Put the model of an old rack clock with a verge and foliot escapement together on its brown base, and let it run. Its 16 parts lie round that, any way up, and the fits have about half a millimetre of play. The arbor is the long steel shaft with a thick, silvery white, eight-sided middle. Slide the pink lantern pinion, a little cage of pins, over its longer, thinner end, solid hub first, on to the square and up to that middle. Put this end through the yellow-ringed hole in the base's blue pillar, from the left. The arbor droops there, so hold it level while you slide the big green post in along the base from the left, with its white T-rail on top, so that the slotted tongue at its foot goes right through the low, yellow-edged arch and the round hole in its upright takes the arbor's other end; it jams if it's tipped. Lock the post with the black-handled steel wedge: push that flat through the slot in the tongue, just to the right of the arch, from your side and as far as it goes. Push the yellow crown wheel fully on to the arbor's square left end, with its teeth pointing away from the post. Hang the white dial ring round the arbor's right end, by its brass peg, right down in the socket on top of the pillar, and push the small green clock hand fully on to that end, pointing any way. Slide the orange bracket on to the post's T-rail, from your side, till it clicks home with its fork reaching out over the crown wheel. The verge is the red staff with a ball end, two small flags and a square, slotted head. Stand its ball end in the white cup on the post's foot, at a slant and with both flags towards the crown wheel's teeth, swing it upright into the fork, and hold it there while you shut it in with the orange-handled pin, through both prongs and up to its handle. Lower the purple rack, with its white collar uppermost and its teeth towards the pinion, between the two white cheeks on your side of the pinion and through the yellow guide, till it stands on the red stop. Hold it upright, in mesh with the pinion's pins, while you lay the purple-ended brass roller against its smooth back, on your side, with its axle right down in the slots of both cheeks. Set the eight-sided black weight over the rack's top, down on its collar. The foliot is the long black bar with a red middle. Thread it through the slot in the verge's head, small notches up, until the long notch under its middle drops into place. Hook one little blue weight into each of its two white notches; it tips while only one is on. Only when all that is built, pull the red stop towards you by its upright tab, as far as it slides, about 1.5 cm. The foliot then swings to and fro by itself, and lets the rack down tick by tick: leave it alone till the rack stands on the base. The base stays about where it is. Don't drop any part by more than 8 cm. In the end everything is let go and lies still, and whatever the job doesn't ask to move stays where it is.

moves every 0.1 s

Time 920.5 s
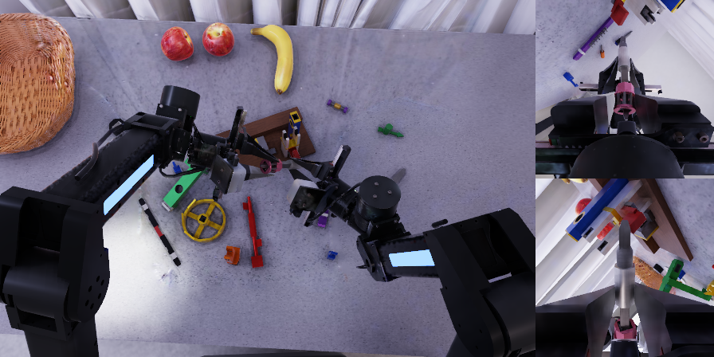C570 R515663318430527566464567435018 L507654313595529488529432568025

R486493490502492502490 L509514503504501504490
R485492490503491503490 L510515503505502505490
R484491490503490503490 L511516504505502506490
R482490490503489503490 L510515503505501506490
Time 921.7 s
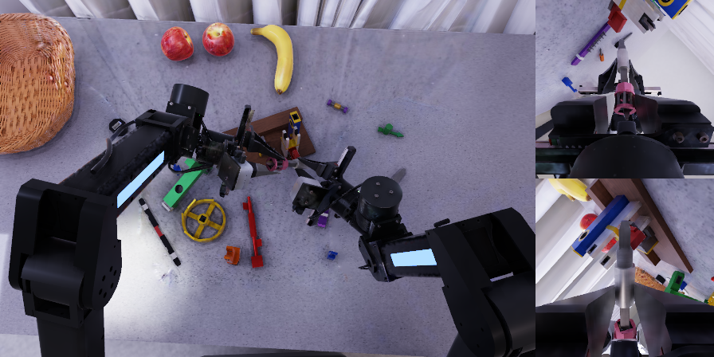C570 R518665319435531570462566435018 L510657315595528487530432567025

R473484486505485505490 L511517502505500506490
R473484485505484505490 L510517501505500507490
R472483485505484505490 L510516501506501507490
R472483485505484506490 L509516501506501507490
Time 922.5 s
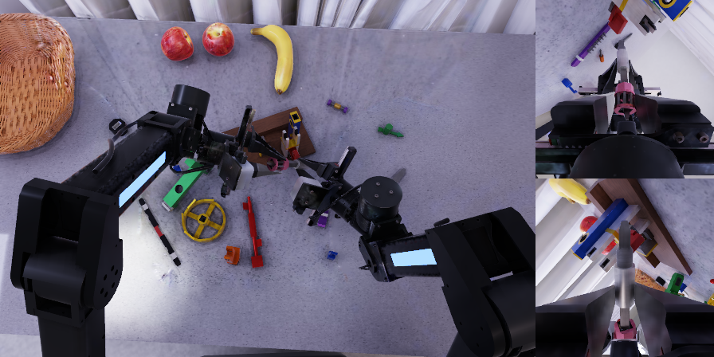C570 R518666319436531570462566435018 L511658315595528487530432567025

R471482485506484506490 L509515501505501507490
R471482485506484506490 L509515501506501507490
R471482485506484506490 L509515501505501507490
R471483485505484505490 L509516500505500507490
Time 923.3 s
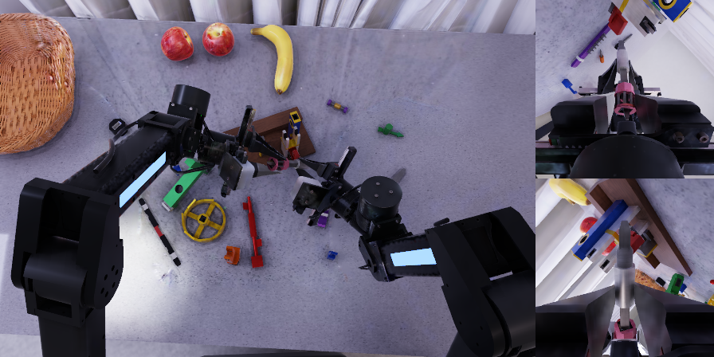C570 R518666320436531570461566435018 L511658315595529487530432567025

R471481485506483506490 L508514500505501506490
R471482484506483506490 L508515500505501506490
R471482484506483506490 L508515500505501506490
R471482484506483506490 L504506500501498502490
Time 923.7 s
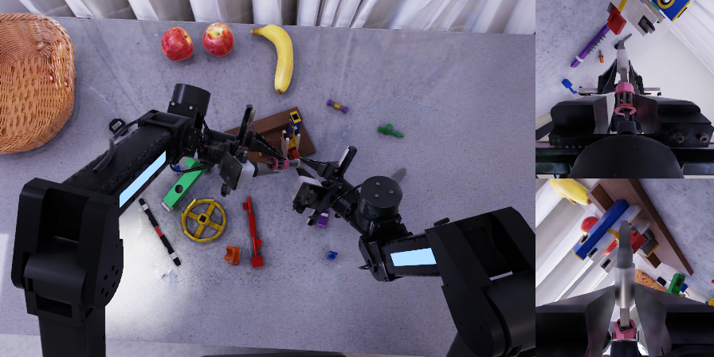C570 R518666320436531570461566436018 L511658315595529487530431567025

R471482484506483506490 L500497501496496498490
R471481485506484506490 L501496502494494497490
R473483486505485505490 L502499503495493498490
R476487486503486504490 L504501504496492499490
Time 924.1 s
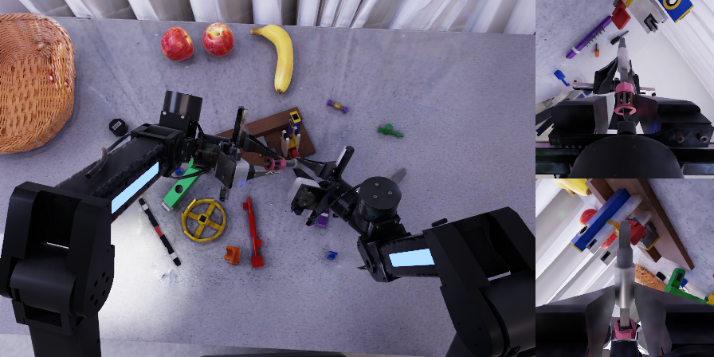C570 R517664319434529569462567436018 L509656314597522491521437575025

R477488486503486504490 L504501503495492499490
R478488487503487504490 L504501503495493500490
R478488487503487504490 L505502503496493500490
R479488487503488504490 L504503502497494501490
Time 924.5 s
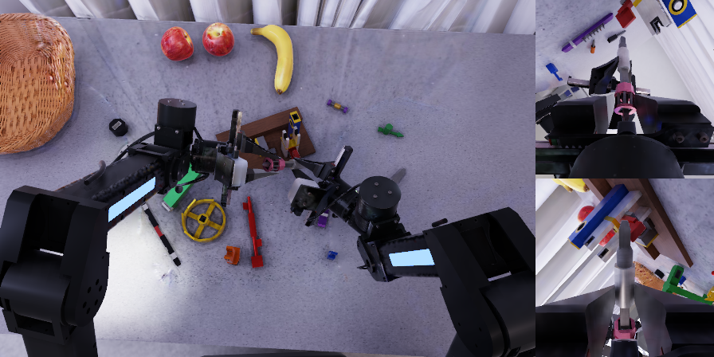C570 R516664319432528568463567435018 L509656314598519496514443581025

R480488488503488504490 L505503502498495501490
R482489489503489504490 L505503502499496502490
R483490489503489503490 L505503503501497502490
R484490489503490503490 L505502503502498502490
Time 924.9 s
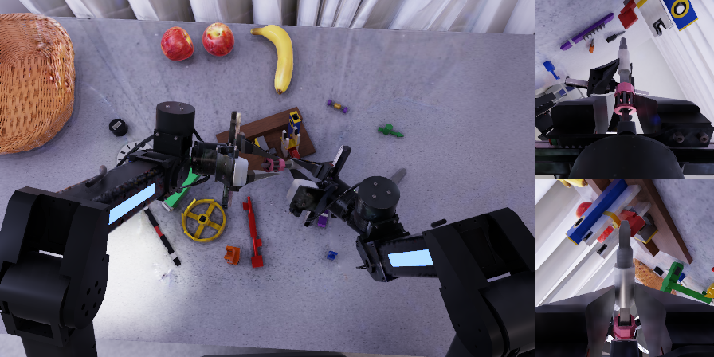C570 R515663318431528567463567435018 L509656314598518498511446583025

R484491489503490503490 L504503502502498502490
R484491489503490503490 L504503502502498502490
R484491490503490503490 L504503502502498502490
R484491490503490503490 L504503503502498502490
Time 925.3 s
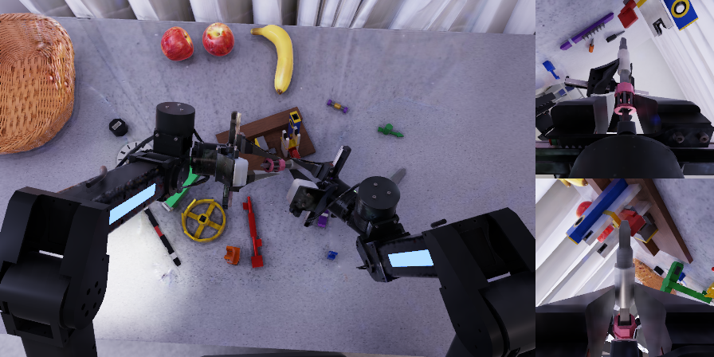C570 R515663318431527567463567435018 L509656314598518498511446583025

R484491490503490503490 L504503503502498502490
R484491490502490503490 L505504503502499502490
R484491489502490503490 L507505503502499502490
R484492489502490503490 L509507504502499503490
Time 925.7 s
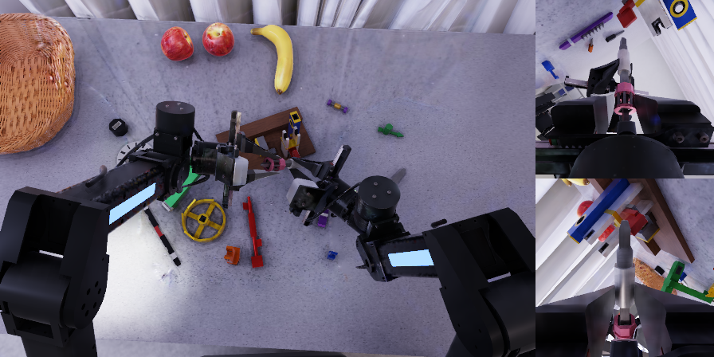C570 R515663319431527567463567436018 L509656314598518498511446583025

R485493489502490503490 L510509504502498504490
R484492488502490503490 L510510504502497504490
R483492488502489503490 L511512504502496505490
R482492488502489503490 L513513505502496505490
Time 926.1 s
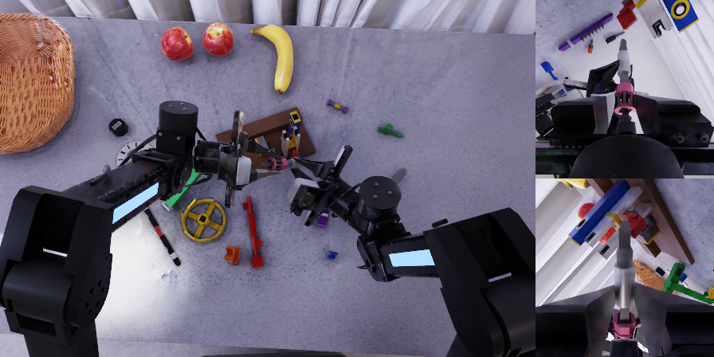C570 R515663319432527568463567436018 L510657315598519499511446583025

R482492488502489503490 L513513506502496505490
R482492488502489503490 L511511504502497504490
R489495492501493502490 L500500500500500500490
R489495492502493502490
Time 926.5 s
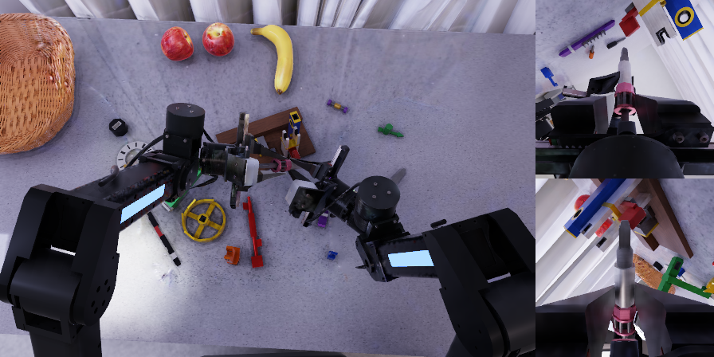C570 R513662318429526565464567435018 L512659315598521500511447584025

R489495492502493502490
R490495493501494501490 L502502502
R491496493501494501490 L503502502
R491497493501494501490 L503502502
